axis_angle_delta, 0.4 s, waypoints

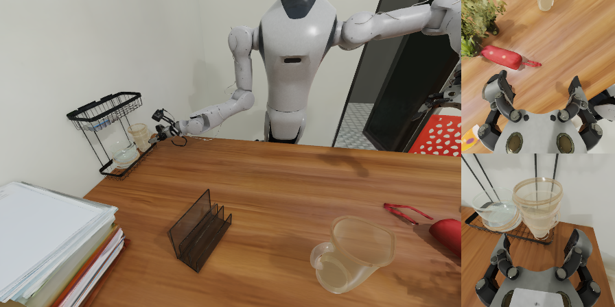R 322 -655 94, 26 -94 -23, -97 -26 0, 114. L 435 413 302, 52 -33 -79, -54 -84 0, 113. Camera 1023 -32 565, -78 -22 -58, -25 97 -4

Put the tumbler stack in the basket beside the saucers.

right position: -1.0 3.2 0.7; rotation: 0.56 0.67 0.49 0.2; gripper: 11.4
left position: 0.0 0.0 0.0; gripper: 11.4
